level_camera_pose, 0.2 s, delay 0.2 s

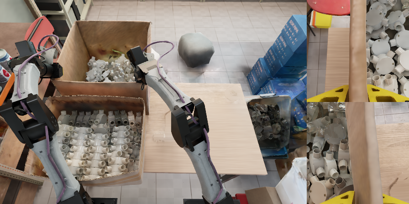R -27 665 564, 5 79 61, 100 -1 -8, 12. L -456 657 585, 1 79 62, 100 -1 0, 12. Camera 993, 0 85 53, 100 0 0
R493666391505579561600499492012 L386664396501579562600499500012

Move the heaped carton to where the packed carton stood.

R493661394507573568600499491000 L386658400502572569600499499000
